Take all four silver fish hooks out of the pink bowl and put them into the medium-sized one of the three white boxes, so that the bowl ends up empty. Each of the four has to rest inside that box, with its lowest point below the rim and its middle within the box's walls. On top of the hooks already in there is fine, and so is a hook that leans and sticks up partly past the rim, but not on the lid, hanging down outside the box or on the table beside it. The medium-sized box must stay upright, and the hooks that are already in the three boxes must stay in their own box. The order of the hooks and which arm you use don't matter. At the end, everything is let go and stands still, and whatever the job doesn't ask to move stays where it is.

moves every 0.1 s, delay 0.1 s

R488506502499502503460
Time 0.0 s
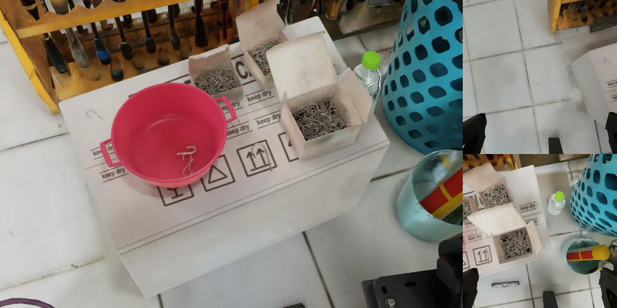C562 R552605361497590545599497513090 L401603337493588546599502512090

R476512504498503505460
R453528503494504508467
R437541502491504509488
R426552498489507509494
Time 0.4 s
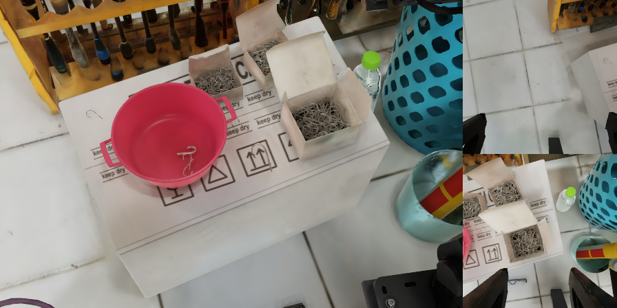C562 R543610360495591540599500513042 L401603337493588546599502512090

R423555496489510510500
R423556493490513509500
R424555492491515508500
R427556489492512505500
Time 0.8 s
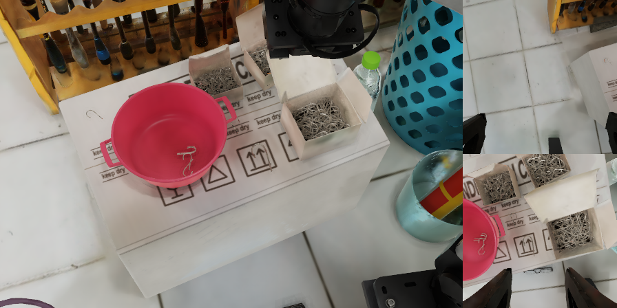C562 R519629356492596527599505510039 L401603337493588546599502512090

R430558487492509502500
R438557487493504498500
R445554489494500496500
R454545494496498496500
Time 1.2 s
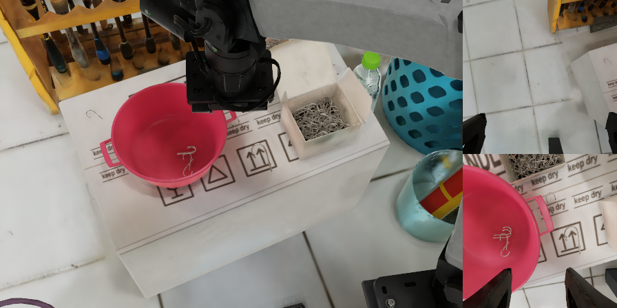C562 R499651349497599516600502506039 L401603337493588546599502512090

R462538496497498496500
R473528499498498496500
R480521499498499497500
R489511500
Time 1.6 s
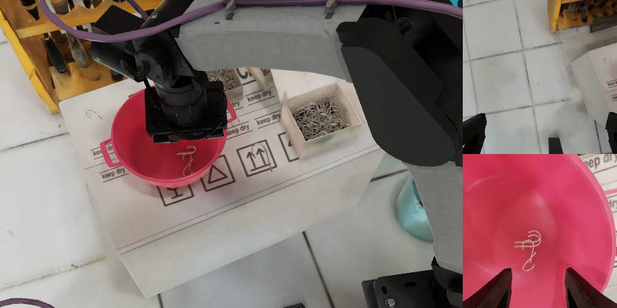C562 R488664347502599512599497510039 L401603337493588546599502512090

R495504500
R498501500
hold
hold
hold
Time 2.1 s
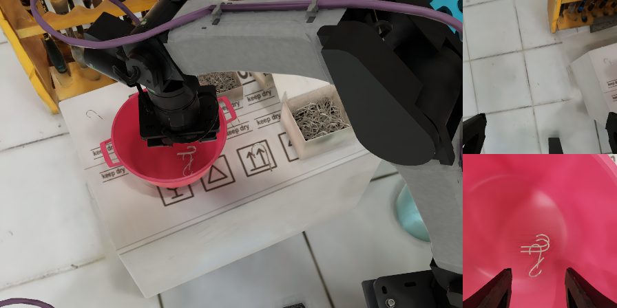C562 R486666347503599512599496510039 L401603337493588546599502512090

hold
R501502498
R501502498
R501501499
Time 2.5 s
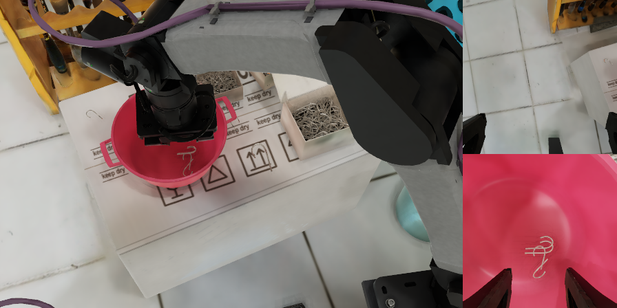C562 R485666347502599512599497510039 L401603337493588546599502512090

hold
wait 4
R495507505503499502500
R489515511505499504500
R493524510505499503500
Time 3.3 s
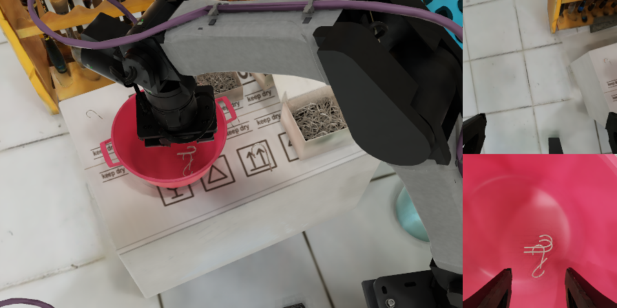C562 R485666347502599512599497510039 L401603337493588546599502512090

R499530507503499501500
R505529504502499498500
R505524504
R505517504502499498500
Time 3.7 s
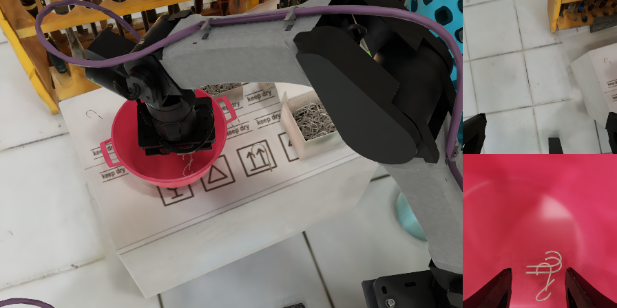C562 R484674348502599512600497510039 L401603337493588546599502512090

R506513504
R505509504
R505507503
R505505503
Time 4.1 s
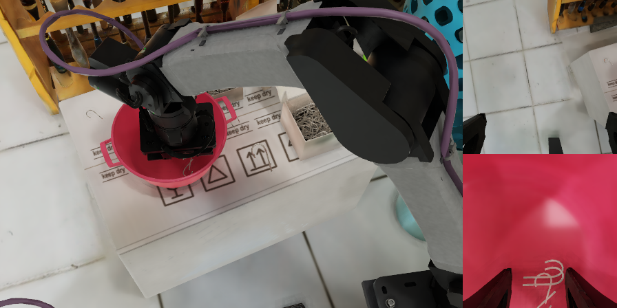C562 R484677348502599513599497510039 L401603337493588546599502512090

R505505503
R505505503
R505505503
R505505503
R504505502
R504505502501500498480
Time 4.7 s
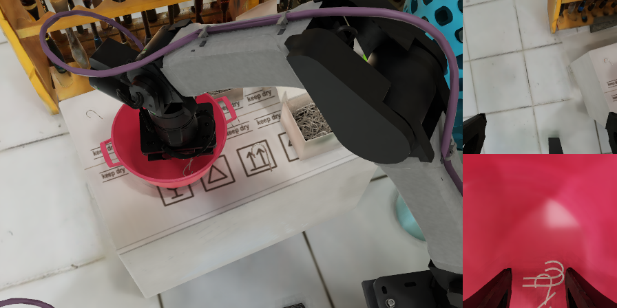C562 R484677348502599513599497510039 L401603337493588546599502512090

R504505502501500498480
R506505501500500498489
R506505500500500498493
R507505500500500497493
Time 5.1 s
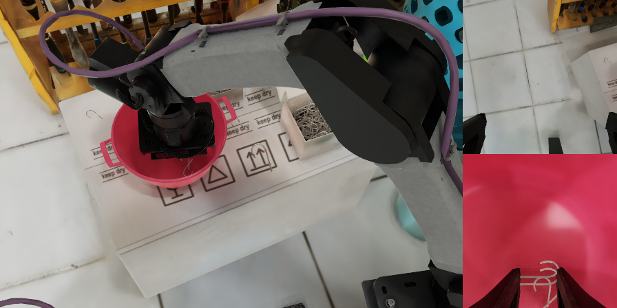C562 R484677348501599514599498511026 L401603337493588546599502512090

R507505500500500497493
R507505500
R507504500
R507505500
R507505500
R509498498499497497490
R510492497500495498490
R516479495499489497490
R521466494498484497504
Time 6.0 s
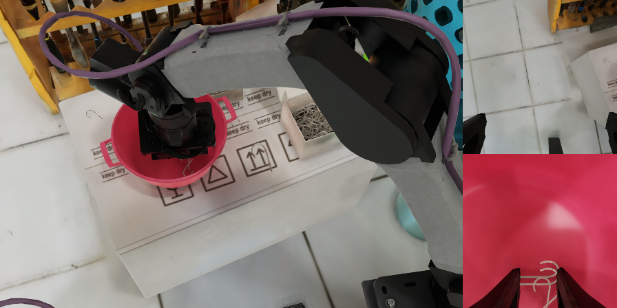C562 R484677348501599515599497514026 L401603337493588546599502512090

R526447498497477498500
R527429505498472502490
R528416516499470505490
R530412521499468506490
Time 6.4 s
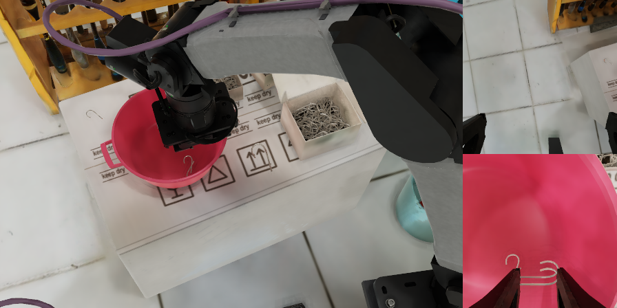C562 R492666349502599514594494533026 L401603337493588546599502512090

R533422534499472505490
R537431543498476505504
R541457552496486503490
R544478556494494501493
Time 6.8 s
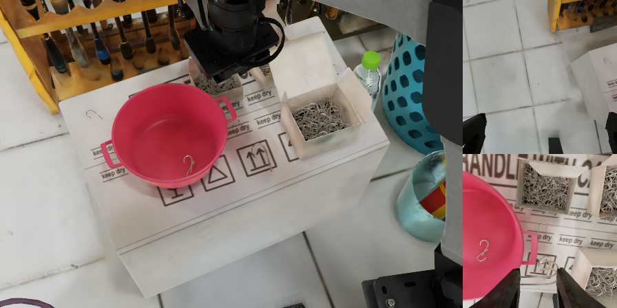C562 R504645365496599514586496551026 L401603337493588546599502512090

R537506551492500499493
R530524544490504499493
R521527529490504500490
R514520522493504502490
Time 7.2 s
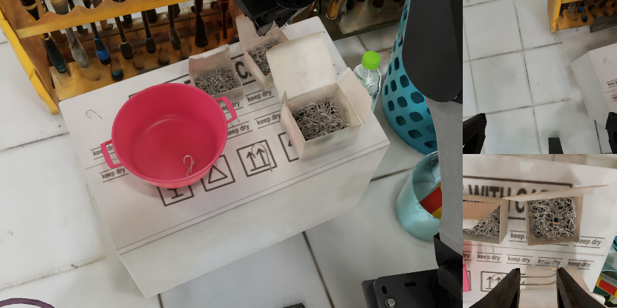C562 R517648384501600509588495548026 L401603337493588546599502512090

R508510514495503503490
R503504510497503504504
R499497506498502505500
R496494503499501505490
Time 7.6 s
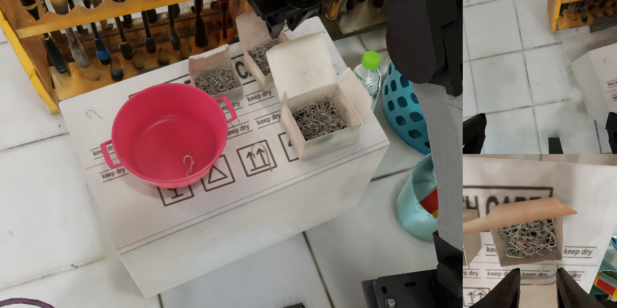C562 R522656389504600503589495544026 L401603337493588546599502512090

R494491502500500505490
R494490501500500505490
R494490501500500505504
R494490501500500505500
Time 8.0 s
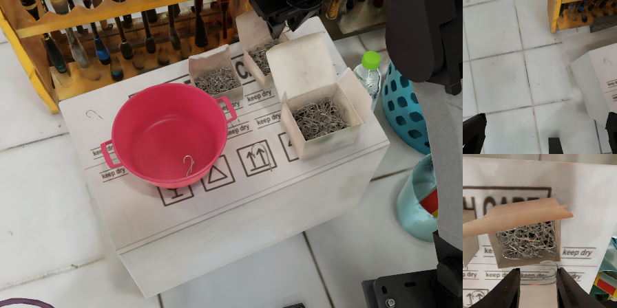C562 R522656389504600503590495544026 L401603337493588546599502512090

R495492501500500505490
R497494500499500503490
R499496499
R500497500
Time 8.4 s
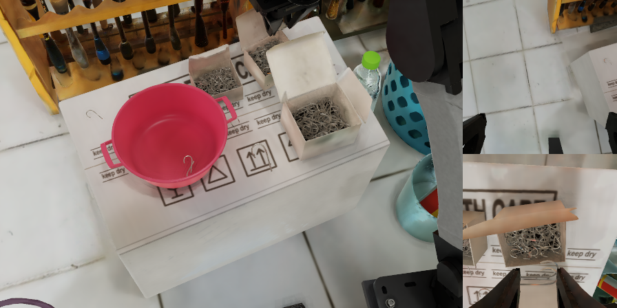C562 R521654390500600503590499544026 L401603337493588546599502512090

hold
hold
hold
R501501500500500500504
R498510506503500501500
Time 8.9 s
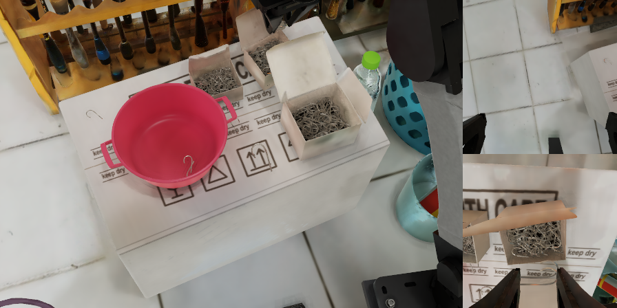C562 R521654390499600502590500544026 L401603337493588546599502512090

R494520512506500502490
R497527508504500501490
R499528504502500501490
R500523501501500500490
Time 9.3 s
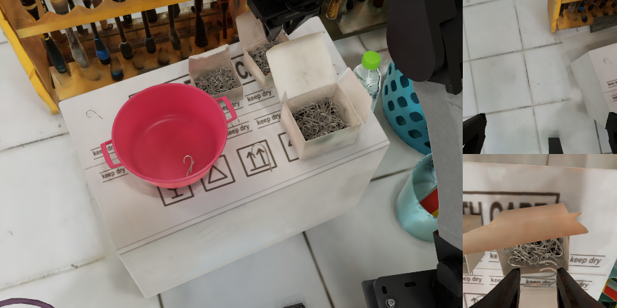C562 R521659390499600503590500544026 L401603337493588546599502512090

R501519499499500499490
R500512500500500500504
R500509501500500500490
R500507500500500500493
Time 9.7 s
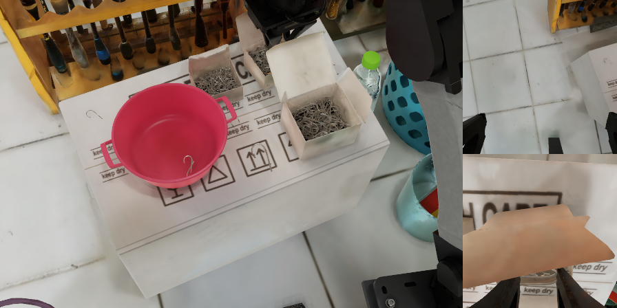C562 R521663389500600502590500544026 L401603337493588546599502512090

R500506501500500500493
R500506501500500500493
R500506500
R500505500
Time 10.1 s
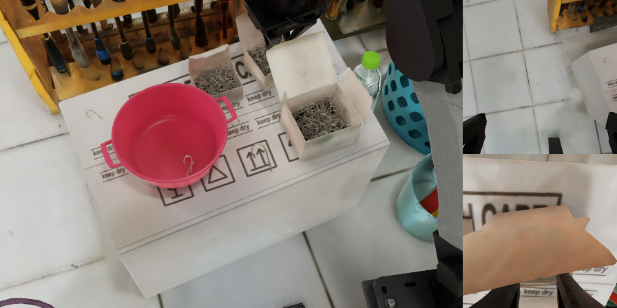C562 R521663389499600502590500544026 L401603337493588546599502512090

R500504499
R500502500
hold
hold
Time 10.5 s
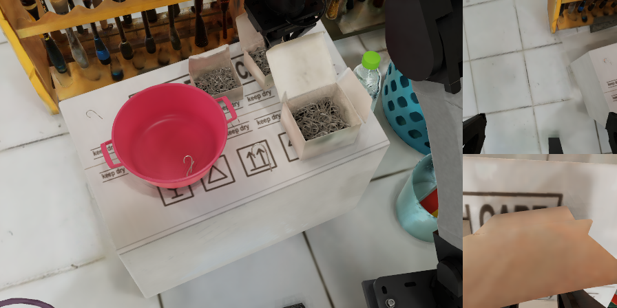C562 R522665389499600502590500544026 L401603337493588546599502512090

hold
hold
R500499500500501500514
R500499501500501500508
R499487503504510501500
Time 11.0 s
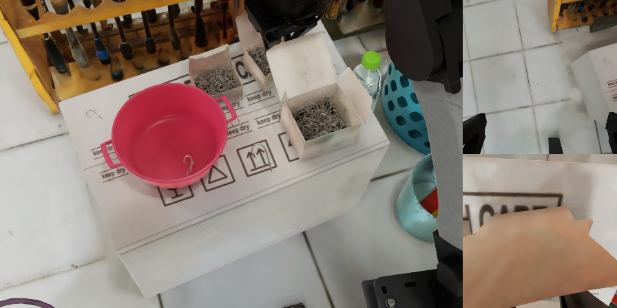C562 R521665389499600502590500544033 L401603337493588546599502512090

R498476505507518503500
R485454500513527508487
R472432495519532512487
R448430483520534515493
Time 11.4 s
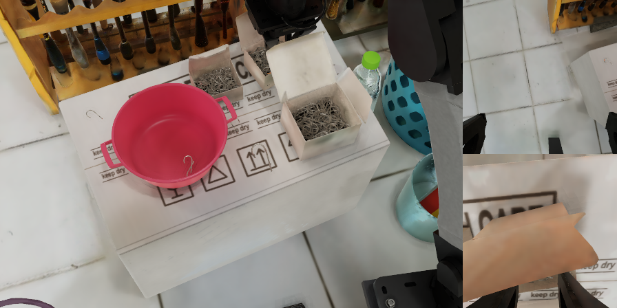C562 R521663389498600504596500529025 L401603337493588546599502512090

R426440474518533516500
R417467464512531516500
R420488460506530515500
R437506453502525509500
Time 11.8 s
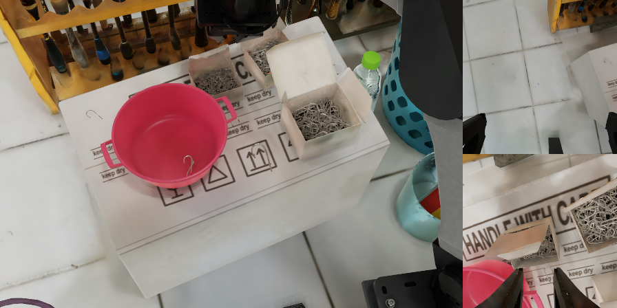C562 R498648377488597520599511507022 L401603337493588546599502512090

R450520448500520504500
R475536446497512496500
R493546448495505490500
R504543460495502488500
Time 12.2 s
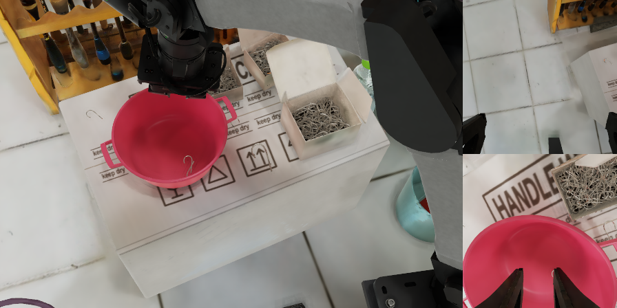C562 R484656357489598517599512495022 L401603337493588546599502512090

R507535470497500489500
R504523481500499492500
R503516486501499494500
R500507493502500497500
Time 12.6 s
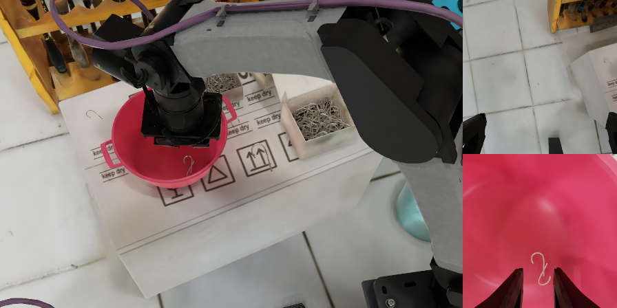C562 R486669346500600509600500496022 L401603337493588546599502512090

R499502498503501498500
R500499501504501498500
R500498501504501499500
R500498501503501499500
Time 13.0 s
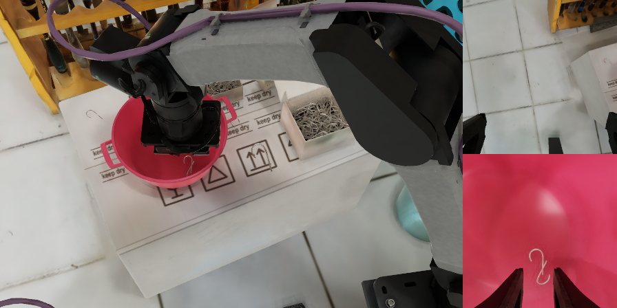C562 R486670345502600509600499497022 L401603337493588546599502512090

R500498501503501499500
R500498501503501499500
R499498501
R500498501
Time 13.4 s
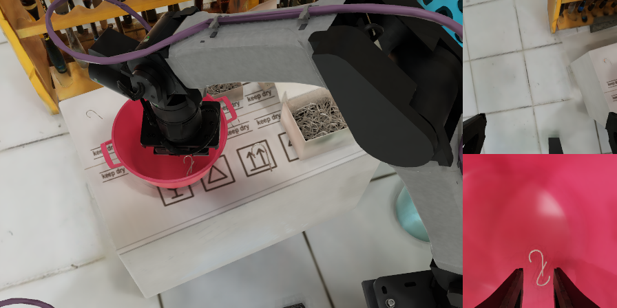C562 R486670345503599511600498496022 L401603337493588546599502512090

hold
hold
hold
hold
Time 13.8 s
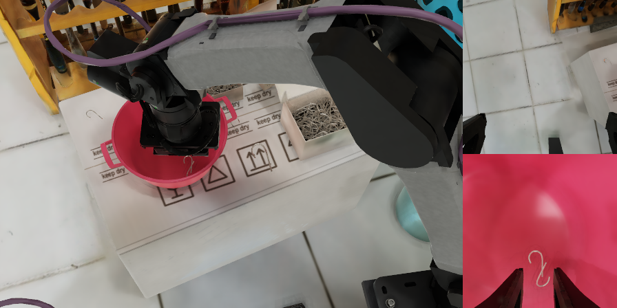C562 R486670345503599512600497496022 L401603337493588546599502512090

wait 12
R496506502
R493513503501499500500
R494518503
R496523503500499498500
R500523501499499496500
R504521499498500495500
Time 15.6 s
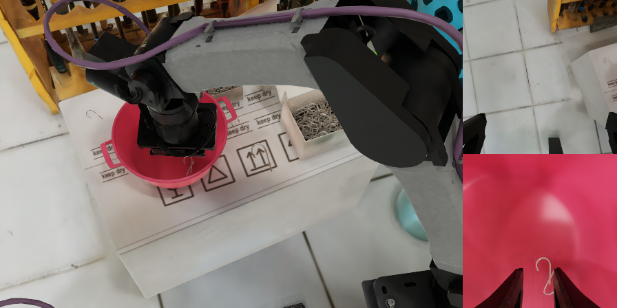C562 R485673346502599513600499496022 L401603337493588546599502512090

R504516499499500496500
R503511500
R502509500
R502509500
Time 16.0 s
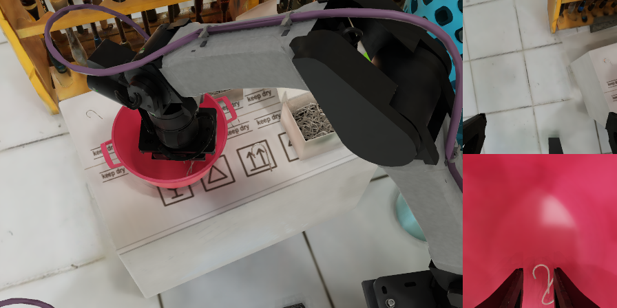C562 R485675346504599512600497496022 L401603337493588546599502512090

R502509500
R502508500
R501505500
hold
hold
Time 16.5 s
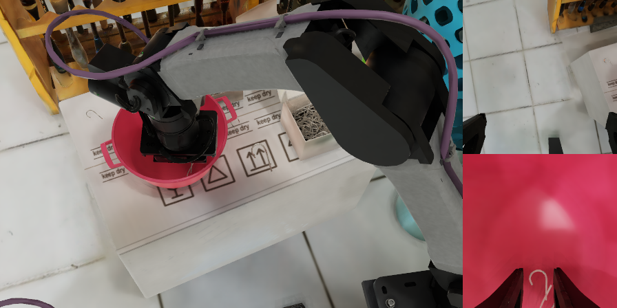C562 R486677346505599511600495496022 L401603337493588546599502512090

R500502500500499500487
R500503500500499500487
R501503500500500500494
R502502499
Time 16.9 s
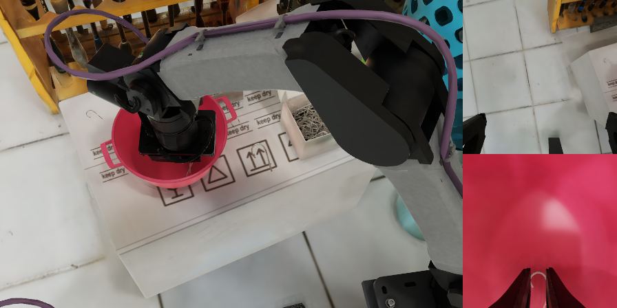C562 R485677346504599512600496496011 L401603337493588546599502512090

R502502499
R503503499
R503502499
R503502499
R503503498
R503502499
R503502499
R503502498
R499500503503499499500
R495497508507498499500
R494497508507496498500
R493497508506494498500
R494495507503493497500
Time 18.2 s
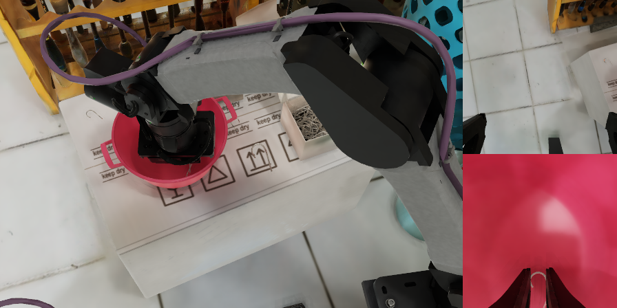C562 R485677346506599515600494498011 L401603337493588546599502512090

R494493506500492497500
R495486507499493498500
R496479507497493499500
R493469512499496503500
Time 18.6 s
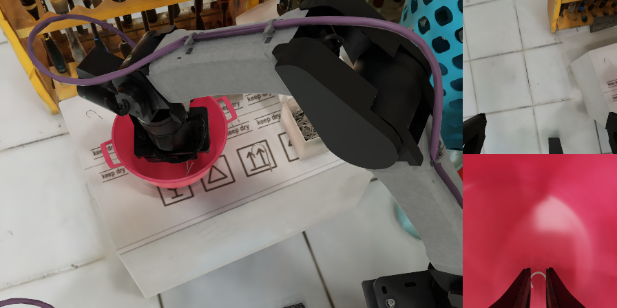C562 R484676347508598516599491505011 L401603337493588546599502512090

R489462518501498507500
R491469515501500507500
R494476509501500506500
R494480503500500505500
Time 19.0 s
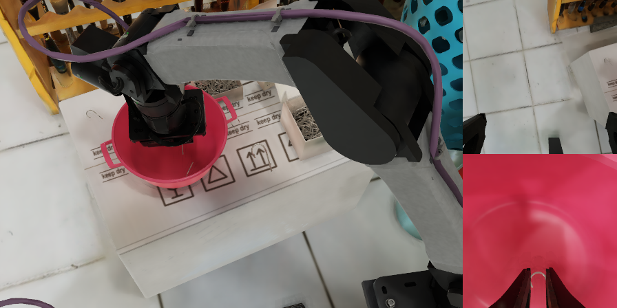C562 R482672351506598517599492507011 L401603337493588546599502512090

R494481502500499505500
R494481502500499505500
R493481502500500505500
R493481502500500505500
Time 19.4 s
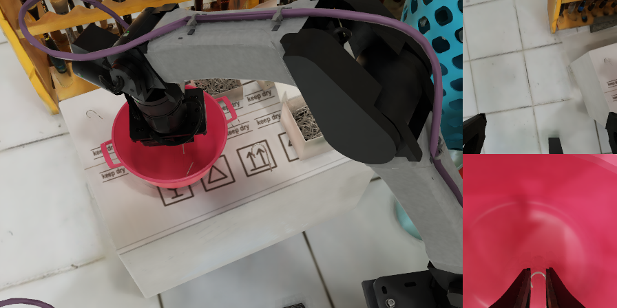C562 R482671351506598517599492508011 L401603337493588546599502512090

R494482503501500505500
R497487502501500504500
R499493502
hold
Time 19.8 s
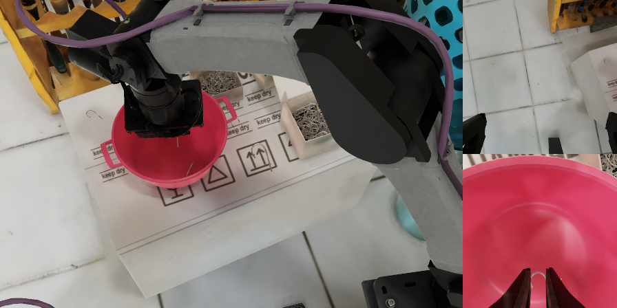C562 R481666352502598517600497508011 L401603337493588546599502512090

R500504500
R500504499
R500504499
R500504499
R500503500
R501504499
R501503499
R501503499
R501504499
R501503499
R501503499
R501503499
R501503499
R501503499
R502497500500498500500
R503491501501496500500
R506479503502489502500
R508465506503484504500
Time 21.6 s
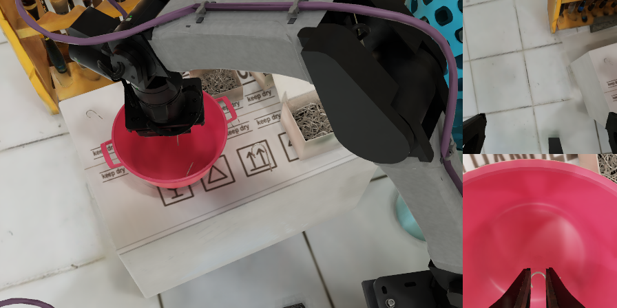C562 R481666352502599517599497510011 L401603337493588546599502512090

R515447514505478507500
R519432522507473511500
R534435535508473509500
R546445544507474506500
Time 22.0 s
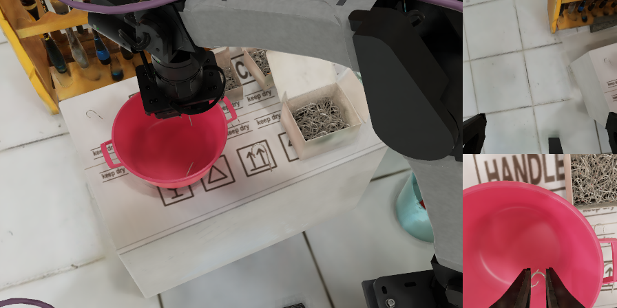C562 R487654356494598519596500528011 L401603337493588546599502512090

R554467553506479502500
R558483556504484500500
R552499551501490499500
R543507548500495499500
